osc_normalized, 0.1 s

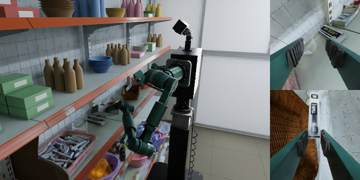R 533 -405 126, 56 72 -42, 54 7 84, 26. L 482 343 148, 79 -34 -51, -56 -74 -37, 43. Camera -225 1396 779, 35 -87 -34, -93 -37 0

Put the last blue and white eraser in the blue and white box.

[0.012, -0.036, 0.003, -0.003, -0.014, 0.003, 1.00, 0.007, 0.034, 0.001, -0.009, 0.004, 0.019, -0.04]
